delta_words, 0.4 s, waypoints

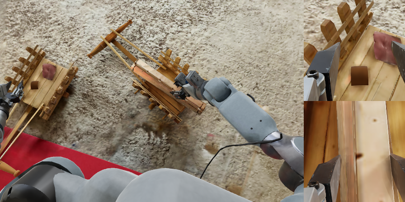R 100 1096 388, -44 84 33, 60 1 80, 44. L -553 984 375, -5 53 85, 100 0 6, 46. Camera 1196, 0 96 29, 100 0 0

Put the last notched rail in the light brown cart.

R right 4 up 20 near 1 tipaway 0 open 1 L right 0 open 1
